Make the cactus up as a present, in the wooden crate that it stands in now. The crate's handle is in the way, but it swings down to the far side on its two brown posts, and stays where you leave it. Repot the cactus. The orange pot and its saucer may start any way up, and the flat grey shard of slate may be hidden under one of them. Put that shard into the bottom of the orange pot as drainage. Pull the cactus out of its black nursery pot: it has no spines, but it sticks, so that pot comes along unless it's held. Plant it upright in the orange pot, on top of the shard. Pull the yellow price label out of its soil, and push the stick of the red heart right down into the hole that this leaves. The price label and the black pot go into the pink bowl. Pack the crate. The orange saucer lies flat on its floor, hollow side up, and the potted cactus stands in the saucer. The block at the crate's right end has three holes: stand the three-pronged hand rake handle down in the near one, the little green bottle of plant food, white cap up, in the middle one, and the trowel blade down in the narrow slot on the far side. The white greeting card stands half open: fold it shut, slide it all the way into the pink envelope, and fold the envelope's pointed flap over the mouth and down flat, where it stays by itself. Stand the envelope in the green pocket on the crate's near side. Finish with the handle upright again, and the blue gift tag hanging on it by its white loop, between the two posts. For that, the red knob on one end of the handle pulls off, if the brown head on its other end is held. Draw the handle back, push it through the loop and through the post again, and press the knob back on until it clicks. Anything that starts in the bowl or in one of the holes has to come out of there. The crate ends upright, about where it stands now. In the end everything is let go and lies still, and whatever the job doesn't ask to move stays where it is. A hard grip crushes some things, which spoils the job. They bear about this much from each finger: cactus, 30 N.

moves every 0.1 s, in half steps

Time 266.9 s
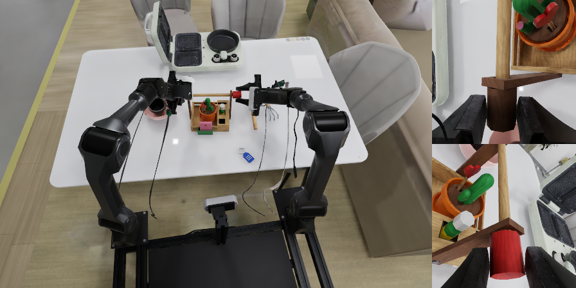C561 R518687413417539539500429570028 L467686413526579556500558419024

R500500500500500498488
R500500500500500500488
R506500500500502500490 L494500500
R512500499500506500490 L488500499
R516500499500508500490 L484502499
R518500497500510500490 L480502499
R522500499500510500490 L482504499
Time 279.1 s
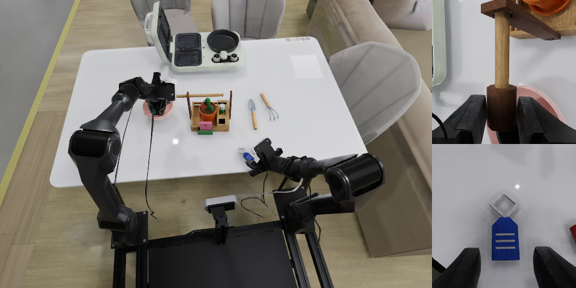C561 R534719355455573552576501565042 L453687412527579555499558418024

R481510521506500504500
R481506517506498504500
R483502515506498504500
R483500515508498504500
R485496511508498504500
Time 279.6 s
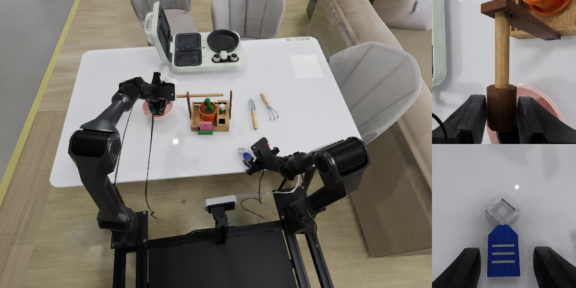C561 R532722358455573552576501565042 L453687412527579555499558418024

R485498509506498504500
R488504507
R490506503
R494506498
R497504492
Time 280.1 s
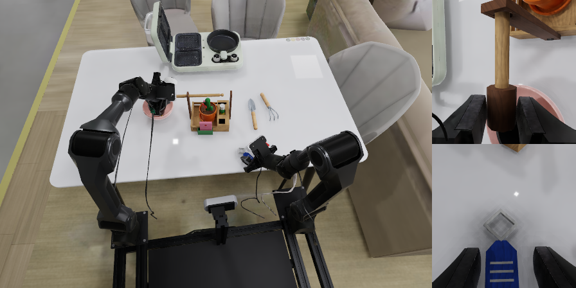C561 R530722362453569555576501564042 L453687412527579555499558418024

R499506490
R499506490
R501506490
R501506490
R501504490
R501504490
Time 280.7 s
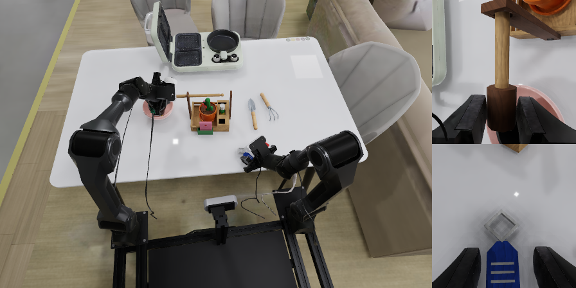C561 R530722362453569555576501565042 L453687412527579555499558418024

R501504492
R503504492
R503504492
R502504494
R502504494
R502504494
R502504494
R502504494
R502504494
R502504494
R502504494498500498476
R502504494498500498476
R506504498498502498488
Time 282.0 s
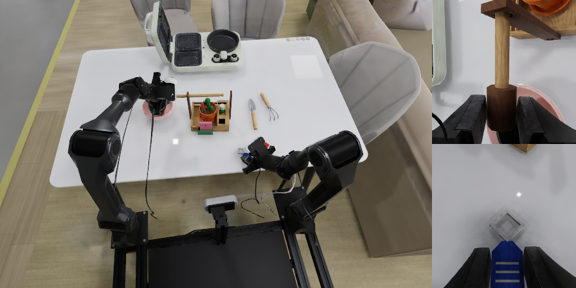C561 R528722360452569554575501566025 L453687412527579555499558418024

R510504501498504498493
R510504501498504498493
R508504501500502498493
R506486498
R504468498498502500490
R500448504
R491428515503504510504
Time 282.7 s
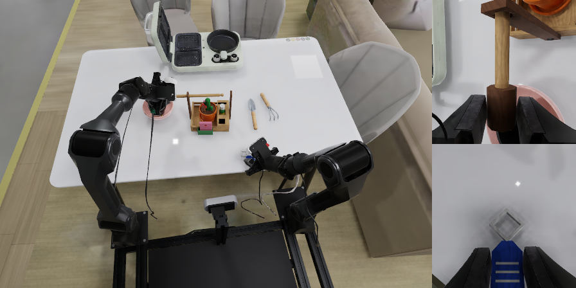C561 R532721357456575550576500566024 L453687412527579555499558418024

R477410541508510525500
R466400558512514537490
R460396566509516547490
R458396565509516553504
R454394563504514556500
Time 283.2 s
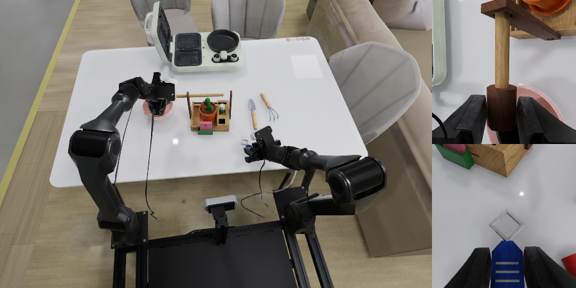C561 R530710364451568555582515555024 L453687412527579555499558418024

R454390559502512558490
R459390551498512558490
R461392544494510558504
R468394536488508555500
R474398532485506553500
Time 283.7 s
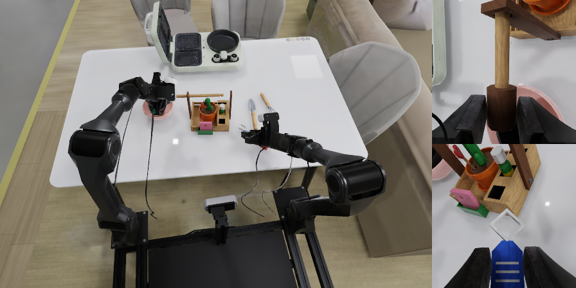C561 R526697372440556556580545541024 L453687412527579555499558418024

R472408526483506551490
R466418524481506551490
R458426527485508553504
R452432533485508553500
R451436539486510555490
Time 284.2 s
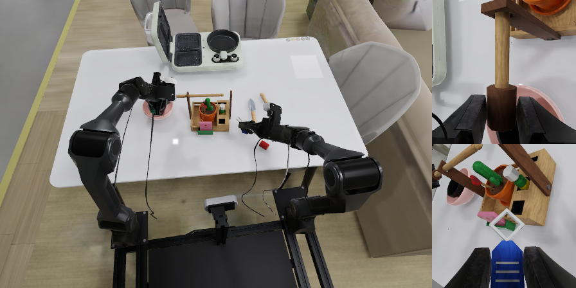C561 R521691376430548553567570524024 L453687412527579555499558418024

R449432543488512557490
R449430545490514558504
R449426547492514558500
R453424549494514560500
R457420549496514560490
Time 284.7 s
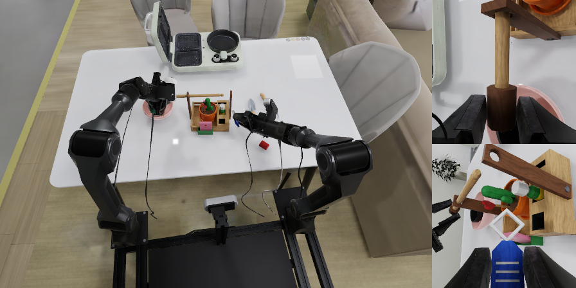C561 R515689383427537557547588503024 L453687412527579555499558418024

R461420552496516560504
R465418552498516558500
R471420540505510546490
R476418537509508543490
R476418537511508541504
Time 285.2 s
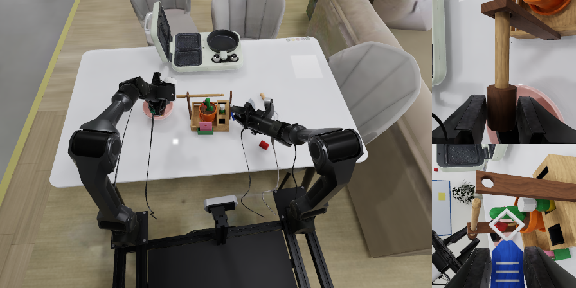C561 R512688390428529564526596487024 L453687412527579555499558418024

R476416535513506541500
R478416531516506539500
R478414529516504537490
R480414529518504535504
R480414529518504535500
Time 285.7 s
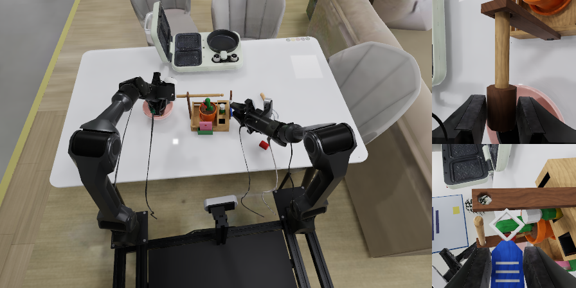C561 R511688394430524568515597480024 L453687412527579555499558418024

R480412527520506533500
R483412523520502529490
R483412517523500523490
R483412513525496522504
R483412511525496520500
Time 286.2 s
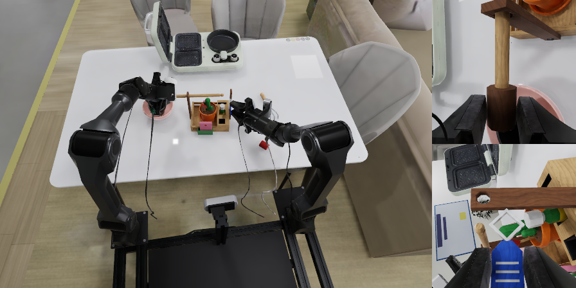C561 R511688396432522570508597477024 L453687412527579555499558418024

R483412511525496520500
R483412511525496520500
R486422507523496517500
R490440503517498513500
R494462500511498509500
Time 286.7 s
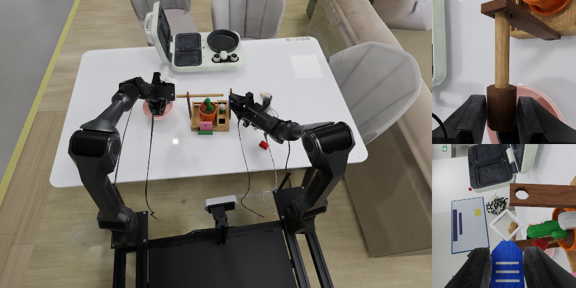C561 R509679398430511571501599486024 L453687412527579555499558418024

R496482498506498504500
R498494498
hold
hold
hold
R497510508 L500500498500496502490
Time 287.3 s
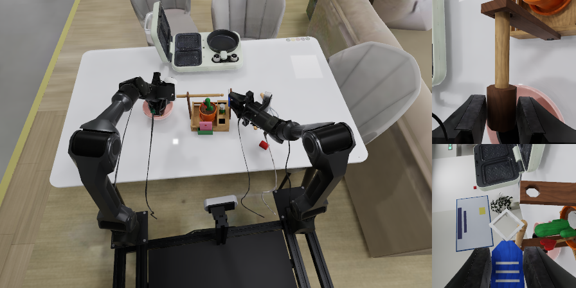C561 R509677398430508571499599488024 L453687412527579555500557418024

R497520516 L500498496500492504490
R497530522500498498500 L498496496500490506490
R497536522498498496500 L498496496500492506490
R499532520 L498498496502492504490
R503526518498498496500 L498498498502494504490
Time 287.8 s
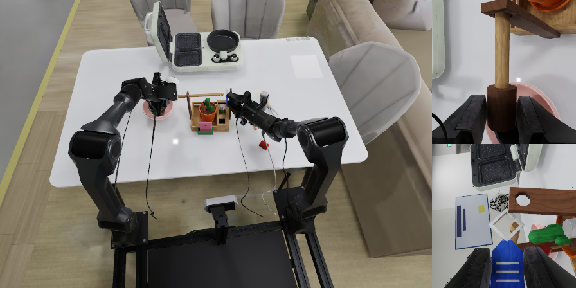C561 R507681401429508569500599488024 L453687411521580556502557418024

R503522516 L498498498502494504490
R503520514 L498498498502494506490
R503522514 L498498496502492506490
R505518512 L498498498502494504490
R505516510 L498498498502494506490
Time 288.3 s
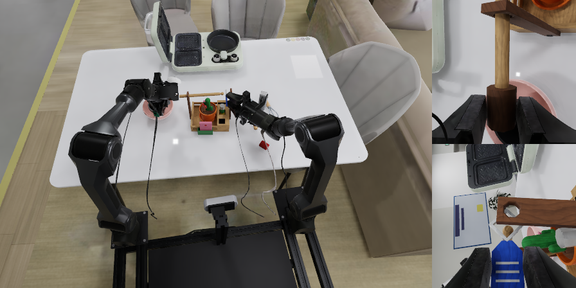C561 R507684404428509569500599487024 L452686411517581556504557418024

R505512508500500496500 L498496496502492506490
R506510506 L498498498502494506490
R506508504
R506510504
R506510504
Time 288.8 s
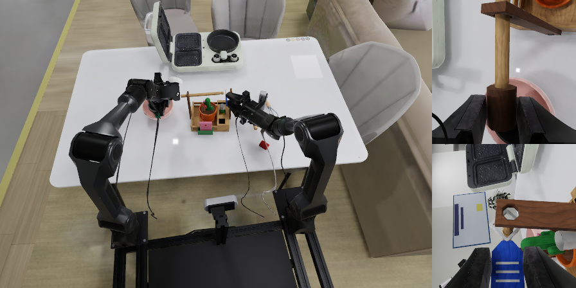C561 R507684404428509568501599488024 L452686410514581557506557418024

R506508504
R506506502
R504504502
hold
hold
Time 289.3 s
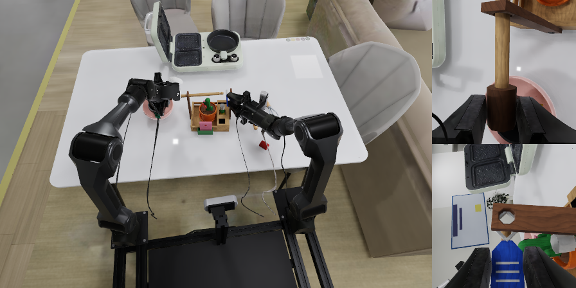C561 R507685405428510569502599488024 L452686410513581557505557418024

hold
hold
L504500500
L508500501500502500490
L512500503
L516500503
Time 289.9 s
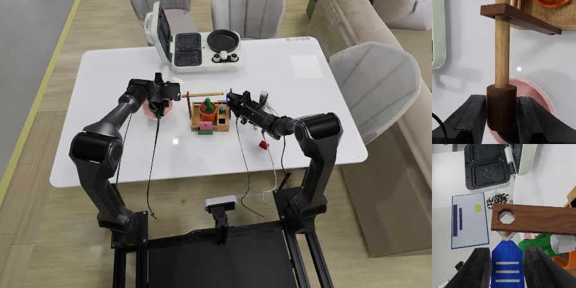C561 R507685405428510569502599488024 L453686410513581557505557418024

L514500503
L516500505
L518500505
L516500507
L514500507
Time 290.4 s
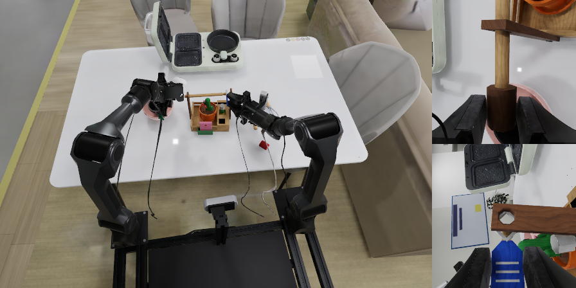C561 R507685405428510569502599488024 L456686410513581557504557418024

L514500507
L510500507
L508500504
L504500504
L504500504
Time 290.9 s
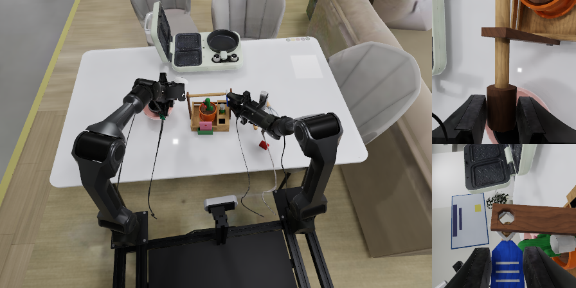C561 R507685405428510569502599488024 L457686410513581558504558418024

L502500504
L502500504
L502500504
hold
hold
hold
